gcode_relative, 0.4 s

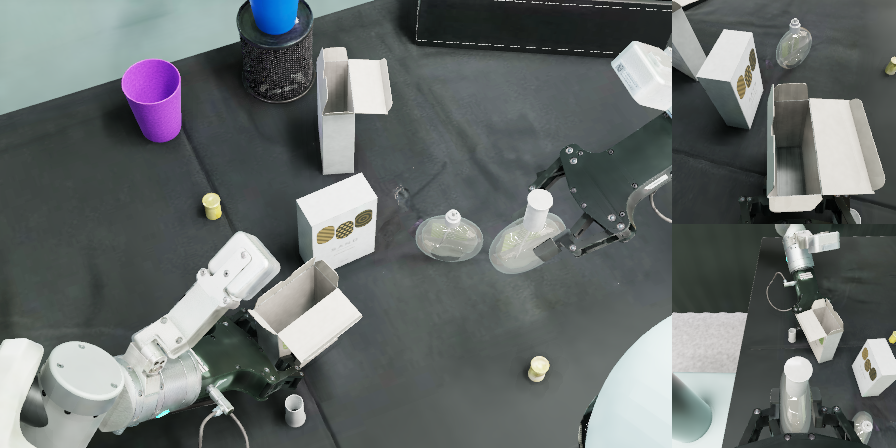R 377 -120 212, -3 86 -51, 100 4 0, 28. L 433 103 48, 26 -72 -64, -94 -35 0, 36. Camera 6 207 961, 50 -19 -85, -36 -93 0

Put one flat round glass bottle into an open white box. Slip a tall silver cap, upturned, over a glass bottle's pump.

T1 G91 G1 X0.0 Y0.0 Z0.0 A0.0 B0.0 C0.0 S0.0
T2 G91 G1 X-20.5 Y-33.5 Z21.8 A0.1 B-0.2 C-10.2 S33.0
